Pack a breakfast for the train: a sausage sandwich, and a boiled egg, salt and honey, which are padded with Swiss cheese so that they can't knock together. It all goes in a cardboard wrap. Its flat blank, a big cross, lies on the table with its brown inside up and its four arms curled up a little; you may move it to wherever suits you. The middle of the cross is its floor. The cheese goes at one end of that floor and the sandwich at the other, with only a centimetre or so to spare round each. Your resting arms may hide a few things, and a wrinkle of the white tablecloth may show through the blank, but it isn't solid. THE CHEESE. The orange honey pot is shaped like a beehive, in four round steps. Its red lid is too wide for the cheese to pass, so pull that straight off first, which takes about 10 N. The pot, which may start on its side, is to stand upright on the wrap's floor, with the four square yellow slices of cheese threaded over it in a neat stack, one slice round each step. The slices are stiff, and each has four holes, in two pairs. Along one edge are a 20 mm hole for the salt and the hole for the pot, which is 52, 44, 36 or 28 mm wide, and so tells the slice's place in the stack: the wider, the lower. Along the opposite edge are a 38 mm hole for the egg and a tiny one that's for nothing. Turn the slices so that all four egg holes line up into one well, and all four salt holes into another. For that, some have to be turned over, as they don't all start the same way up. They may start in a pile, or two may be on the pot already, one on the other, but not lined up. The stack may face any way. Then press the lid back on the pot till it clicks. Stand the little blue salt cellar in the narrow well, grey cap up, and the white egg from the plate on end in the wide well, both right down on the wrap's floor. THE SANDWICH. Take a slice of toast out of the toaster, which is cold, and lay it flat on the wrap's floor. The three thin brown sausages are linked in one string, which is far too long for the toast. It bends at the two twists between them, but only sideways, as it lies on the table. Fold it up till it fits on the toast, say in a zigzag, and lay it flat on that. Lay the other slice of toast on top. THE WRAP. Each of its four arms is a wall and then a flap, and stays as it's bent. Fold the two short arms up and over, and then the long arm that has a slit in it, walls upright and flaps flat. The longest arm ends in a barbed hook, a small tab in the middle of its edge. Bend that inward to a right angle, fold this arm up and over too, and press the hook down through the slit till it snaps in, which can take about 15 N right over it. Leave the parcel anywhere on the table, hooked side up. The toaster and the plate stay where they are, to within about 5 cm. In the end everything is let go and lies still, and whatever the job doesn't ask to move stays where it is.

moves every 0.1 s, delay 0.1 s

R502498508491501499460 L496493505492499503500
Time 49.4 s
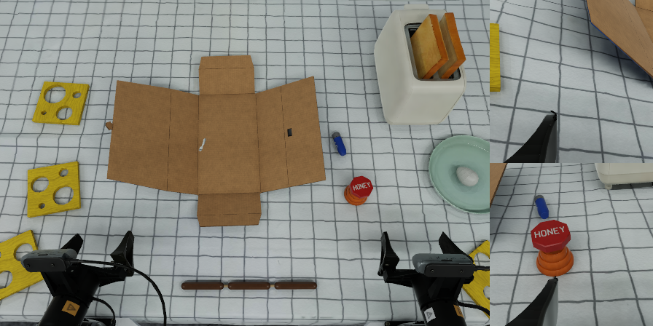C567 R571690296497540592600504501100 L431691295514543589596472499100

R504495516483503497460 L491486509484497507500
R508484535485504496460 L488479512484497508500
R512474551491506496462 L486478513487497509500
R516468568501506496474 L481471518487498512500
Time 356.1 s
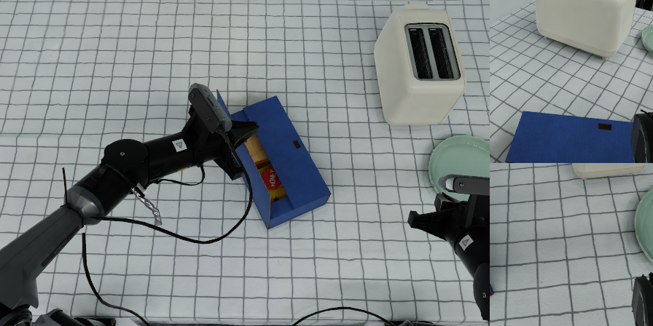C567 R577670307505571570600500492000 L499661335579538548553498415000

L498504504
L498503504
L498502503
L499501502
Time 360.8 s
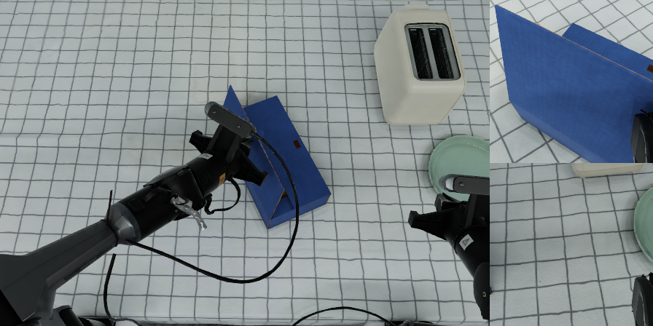C567 R577670307506571570600500492000 L498675336541566563584500446000

L533508513494501503500
L532511512494501503500
L530515511494501503500
L529518511493501503500
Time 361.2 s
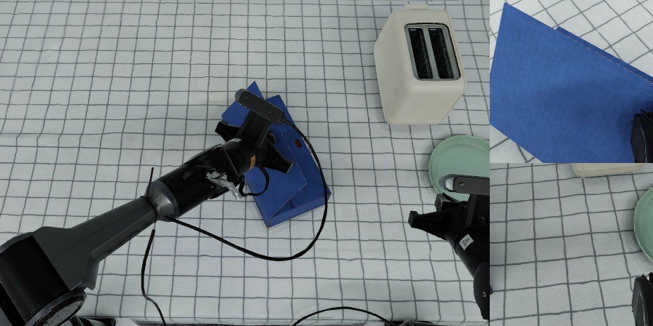C567 R577670307506571570600500492000 L507679341537572559584500446000

L527522510493501503500
L525525509493501503500
L521528507493501503500
L519530505493501503500
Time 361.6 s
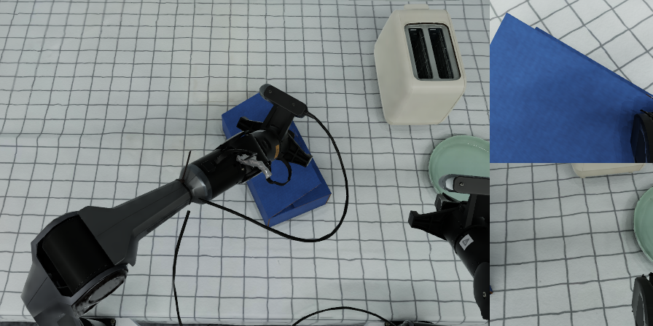C567 R577670307506571570600500492000 L516686345535577553584500446000

L512522502495500502500
L506513499497500501500
L502506498
L502503498
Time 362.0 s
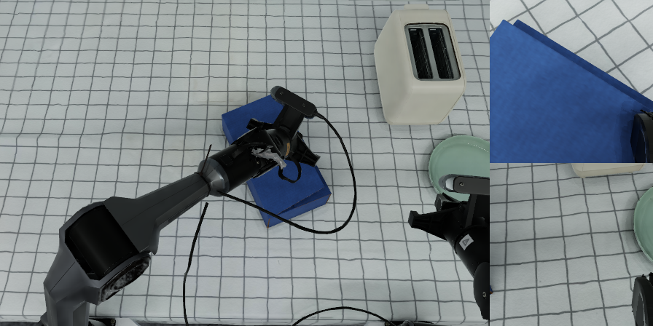C567 R577670307506571570600500492000 L519691346533580550584500446000

L502503498
L502504497
L501504497
L501503498
L501503498
L501504497
L501503498
L501503498
L501503497
L503502498
L504500500
L505505500
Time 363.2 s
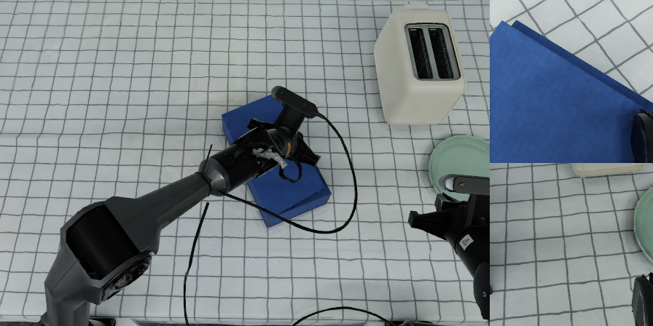C567 R577670307506571570600500492000 L519691346533580550584500446000

L504510499
L504515499
L504519499
L501524496
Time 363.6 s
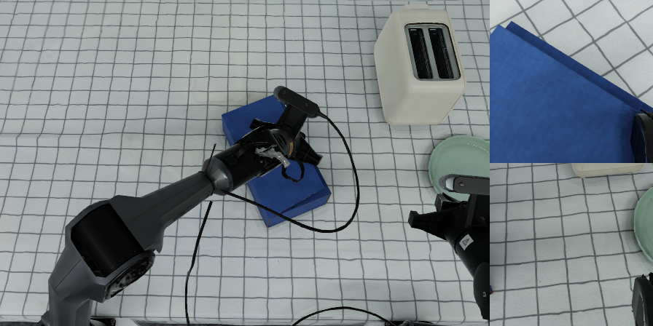C567 R577670307506571570600500492000 L521693346533580550584499446000

L497527494
L494530492
L492532491
L490533491
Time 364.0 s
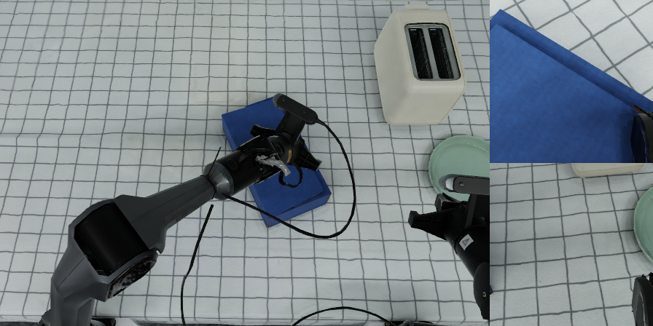C567 R577670307506571570600500492000 L521697346535579551584498445000

L489534490498500503500
L489533490497500504500
L489532491495500505500
L489531491494499506500
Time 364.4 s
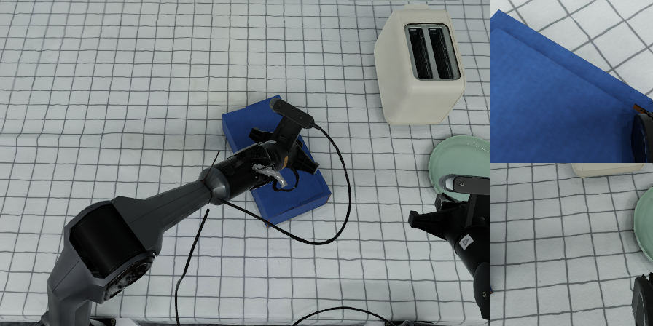C567 R577670307506571570600500492000 L521698346538575554583497445000

L489530491494499507500
L493521494494499507500
L496512496494499507500
L499503498494499506500
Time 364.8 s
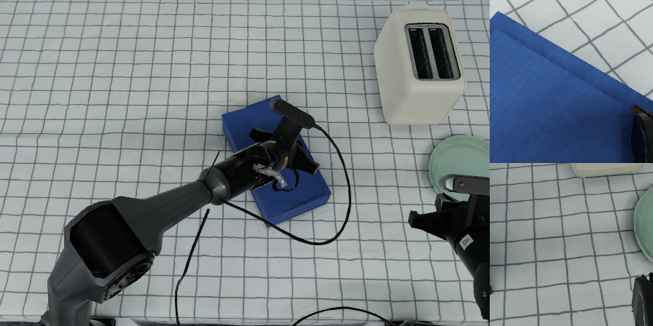C567 R577670307506571570600500492000 L521698346538576553583498445000

L502496500495499505500
L500498500496500503500
hold
hold
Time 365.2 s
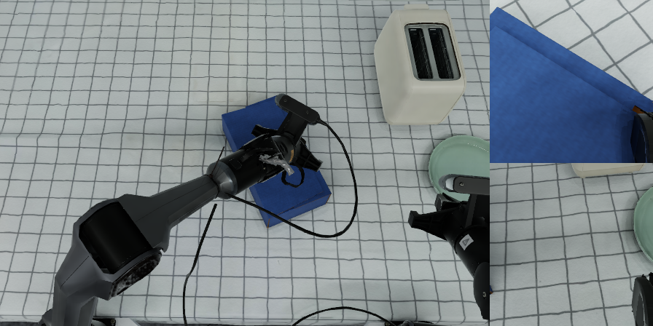C567 R577670307506571570600500492000 L521698346533580549584499445000

hold
hold
hold
R500500500500499500540 L498484500500499500540
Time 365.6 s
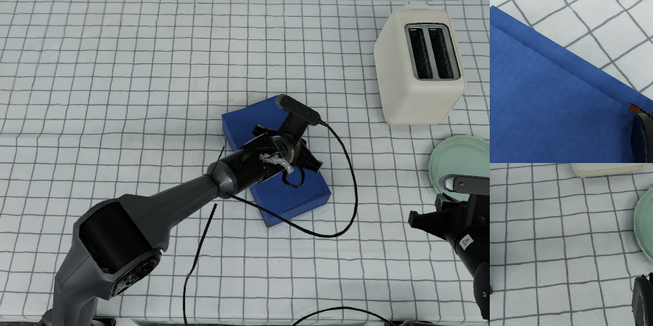C567 R577670307506571570600500492000 L522698346533581549583499445000

R500500500500500500540 L498469500500499500540
R499500500500499500540 L477464491498499502540
R498500500500499501539 L455464482497499503540
R498500500500499501525 L433473474496498504526
